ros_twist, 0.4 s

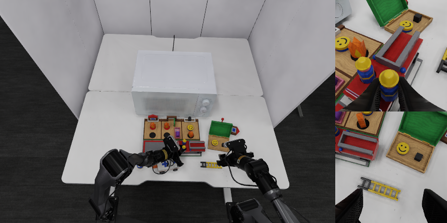R 223 -247 192, 52 15 -84, 27 -96 0, 67. L 289 -47 81, 45 -73 -52, -85 -53 1, 19. Camera -93 47 1073, 52 -1 -85, 2 -100 2

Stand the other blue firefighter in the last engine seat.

right_twist: {linear: {x: 0.000, y: 0.000, z: 0.000}, angular: {x: 0.00, y: 0.00, z: 0.00}}
right_gripper: {position: 0.068}
left_twist: {linear: {x: 0.001, y: 0.001, z: -0.002}, angular: {x: 0.00, y: 0.00, z: 0.00}}
left_gripper: {position: 0.005}
